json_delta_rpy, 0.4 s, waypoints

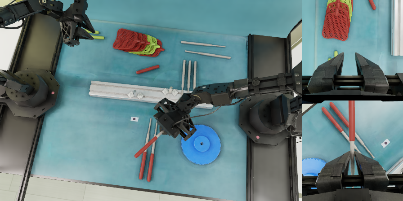R -105 -68 100, -42 40 -82, 65 76 4, 8. L 222 239 144, 8 -59 -81, -100 -2 -9, 20. Camera -239 -27 897, 29 2 -96, 11 -99 1

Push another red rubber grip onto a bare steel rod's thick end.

{"right": {"position": {"x": -18.6, "y": -0.7, "z": -12.8}, "rotation": {"roll": -0.7, "pitch": 0.3, "yaw": 12.2}, "grip": 0.00}, "left": {"position": {"x": 47.6, "y": 43.4, "z": -24.7}, "rotation": {"roll": 0.3, "pitch": 1.0, "yaw": 1.0}, "grip": 0.31}}
